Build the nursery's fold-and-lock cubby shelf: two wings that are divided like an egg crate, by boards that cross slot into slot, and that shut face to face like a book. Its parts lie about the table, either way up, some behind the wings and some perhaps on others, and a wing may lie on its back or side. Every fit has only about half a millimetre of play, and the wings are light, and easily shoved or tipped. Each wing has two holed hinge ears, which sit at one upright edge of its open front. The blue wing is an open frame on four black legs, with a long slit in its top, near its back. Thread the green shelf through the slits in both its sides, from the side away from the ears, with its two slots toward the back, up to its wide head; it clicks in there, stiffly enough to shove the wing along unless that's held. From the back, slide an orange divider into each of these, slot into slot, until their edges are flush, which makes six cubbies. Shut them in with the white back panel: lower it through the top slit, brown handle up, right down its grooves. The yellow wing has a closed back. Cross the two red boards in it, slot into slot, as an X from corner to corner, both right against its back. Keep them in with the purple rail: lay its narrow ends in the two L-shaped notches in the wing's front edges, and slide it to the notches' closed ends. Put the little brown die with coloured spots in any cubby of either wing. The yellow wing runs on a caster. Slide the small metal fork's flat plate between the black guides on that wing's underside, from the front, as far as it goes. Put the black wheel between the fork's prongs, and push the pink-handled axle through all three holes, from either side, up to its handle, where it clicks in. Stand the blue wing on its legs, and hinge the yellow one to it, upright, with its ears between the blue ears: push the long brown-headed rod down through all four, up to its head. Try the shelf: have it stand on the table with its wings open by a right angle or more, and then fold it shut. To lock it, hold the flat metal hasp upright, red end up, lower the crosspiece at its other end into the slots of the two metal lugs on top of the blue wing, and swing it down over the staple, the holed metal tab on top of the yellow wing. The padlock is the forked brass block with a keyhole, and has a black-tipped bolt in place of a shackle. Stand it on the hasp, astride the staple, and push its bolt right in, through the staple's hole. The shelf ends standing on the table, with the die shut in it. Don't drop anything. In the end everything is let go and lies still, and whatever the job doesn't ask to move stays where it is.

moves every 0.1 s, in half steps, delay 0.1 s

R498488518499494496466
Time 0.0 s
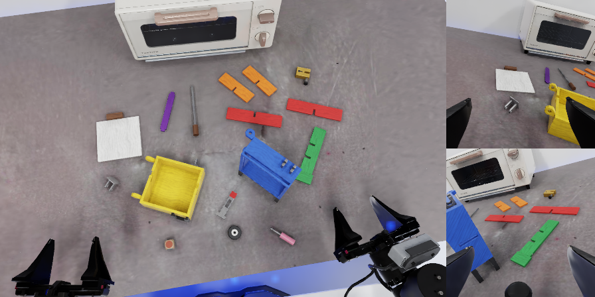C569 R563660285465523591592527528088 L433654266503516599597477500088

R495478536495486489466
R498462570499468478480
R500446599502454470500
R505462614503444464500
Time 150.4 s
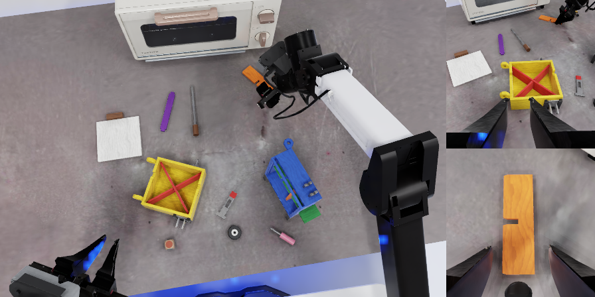C569 R530690365466586537573499569053 L453643265528548583595500468020

R500504498498500500465
R500504498498500500465
R500504498498500498479
R502504498498500498489
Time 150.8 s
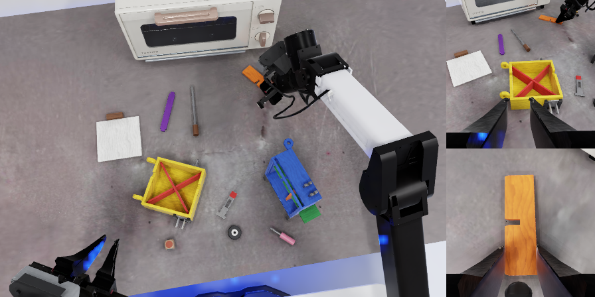C569 R530690365466586537573499569029 L453643265528548583595500468020

R502504498498500498489
R502504498498500498489
R500504498
R500502498
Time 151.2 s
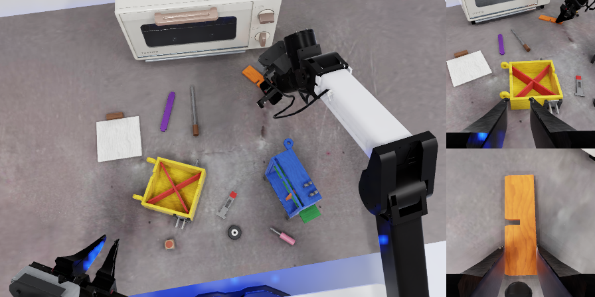C569 R530690365466587537573500569029 L453643265528548583595500468020

hold
R500504498
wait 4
R500484498500498498490 L498490498507504507500
R500466498502496498490 L499478494514506516500
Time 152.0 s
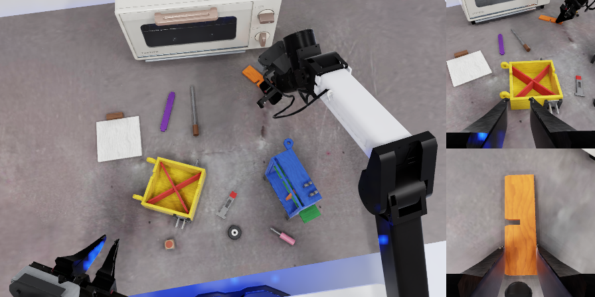C569 R530690365466587536572499569029 L453642264528547583595501467020

R493440489511478491490 L504474501526514530500
R486418484522460487490 L507478509535518541500
R475402476530446484490 L513486520542520548507
R470406468533440482490 L516488528545520551507
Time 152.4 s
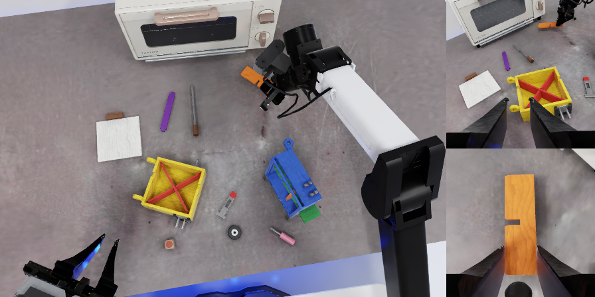C569 R529682362468588536560490580029 L454638265528538588589524461022

R471416462533438480490 L518488533547520553500
R471420462535438479490 L521488535549520551500
R471422462535438479490 L523494538549520551500
R469422461535438481490 L525494540549522551500
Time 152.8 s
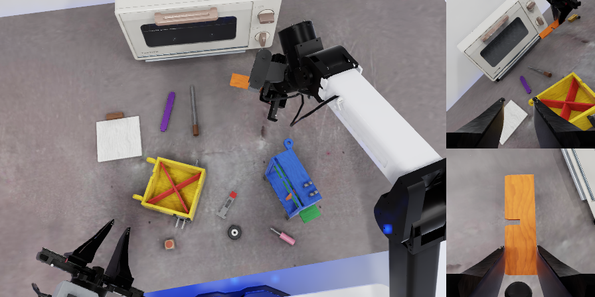C569 R524669354466586538522468592029 L458638271530521593570561464027

R468424457535438481490 L527492540549524551500
R468426455533438480490 L529492538551524552500
R468428455533438480490 L531494537551524552500
R470430453533438480490 L531492537552524550500
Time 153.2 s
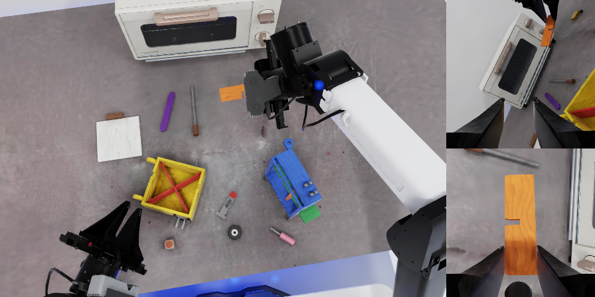C569 R518658345462584539480451585029 L462640279538506592541588477027

R470430453533438480490 L529492536552524550500
R468432451533438480490 L529494536552524550500
R468434451533438480490 L532496535552524550500
R468436453533440480490 L532498535551522552500
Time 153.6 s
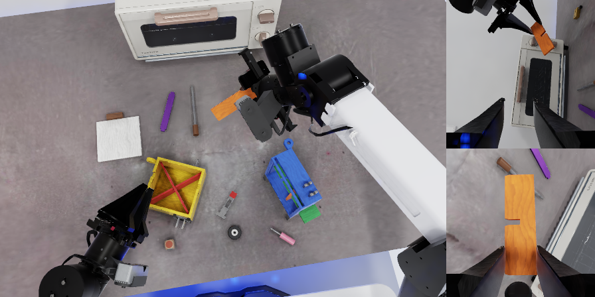C569 R512648336459583538442444559029 L468641288552493585510600502027

R470438455533440480490 L534502535551522552500
R470438457535438481490 L534506535549522551500
R469444459533438480490 L534512535547522551500
R469452461533438480490 L534514535545522553500
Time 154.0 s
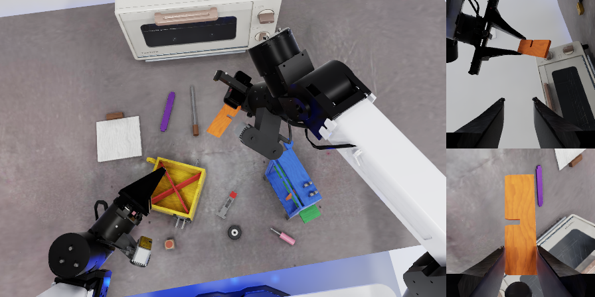C569 R505640328456582536418447521029 L474641296566487574481592534027

R472466468528446484490 L537518537545522553500
R473476476526452485490 L541524538543520552500
R479486489521464491490 L539526536536518547500
R484498498517474496490 L540524532530516543500
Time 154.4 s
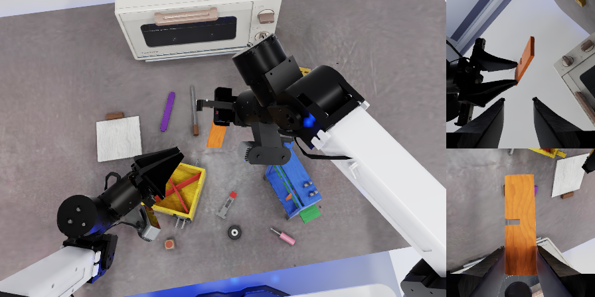C569 R500637322455582534411458484029 L481641304579489560462568563027

R492498503510488499490 L535524523520512531500
R496490501504496503490 L530524516513510522500
R496484501 L517522506504506513500
R498484502 L506520499499502506500
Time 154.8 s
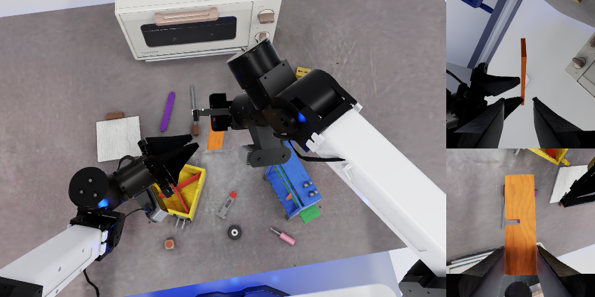C569 R499639322455582534411461475029 L487642309584494554456550575027

R498486500 L502518498
R498484500 L500516498
R498486500 L500514498
R498488500 L500514498
